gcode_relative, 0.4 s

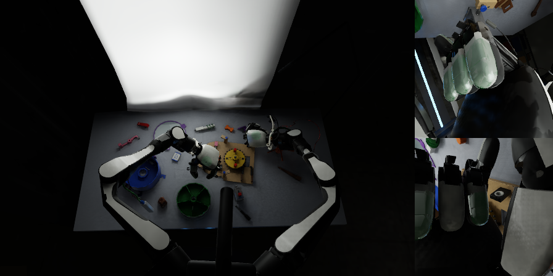R 561 -161 39, 28 -2 -96, 14 -99 6, 21, tips 44 94 64, 48 51 72, 19 76 -1, 32 72 -13, 47 73 -29. L 297 82 109, -65 12 -75, -3 -99 -13, 35, tips 14 -101 67, 19 -43 74, 9 -76 -4, 27 -74 -14, 44 -77 -30. Camera -31 42 1209, 42 2 -91, 5 -100 0

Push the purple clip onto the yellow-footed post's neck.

T1 G91 G1 X8.2 Y30.3 Z-8.6 A0.1 B0.3 C-0.3 S27.6
T2 G91 G1 X0.0 Y0.0 Z0.0 A0.0 B0.0 C0.0 S40.4
